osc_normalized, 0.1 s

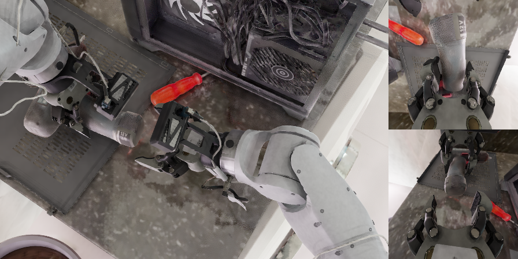R 437 173 80, 14 93 -34, 99 -14 1, 87. L 459 272 67, -13 -37 -92, -94 33 0, 57. Camera 184 48 861, 33 6 -94, 18 -98 0

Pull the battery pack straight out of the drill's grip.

[-0.001, 0.014, -0.016, 0.000, 0.000, 0.000, -0.44, -0.007, 0.003, -0.015, 0.003, 0.003, 0.001, 0.73]
